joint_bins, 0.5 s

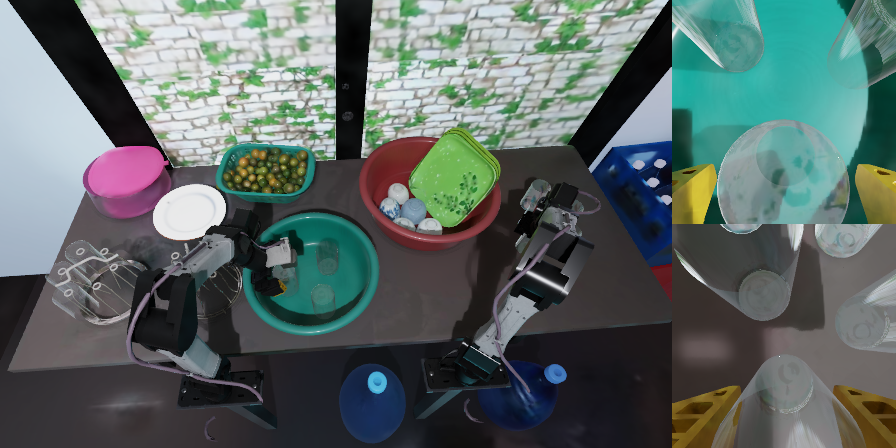R joints -38 108 75 -29 2 0, 354 -593 82, 35 -31 -88, -62 -78 2, 53. L joints -14 92 58 -46 32 71, 274 150 93, 1 -55 -84, -100 -3 0, 83. Camera -197 4 995, 57 -1 -82, -6 -100 -3

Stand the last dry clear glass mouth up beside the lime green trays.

128 128 128 128 128 128 35 128 128 128 128 128 128 228
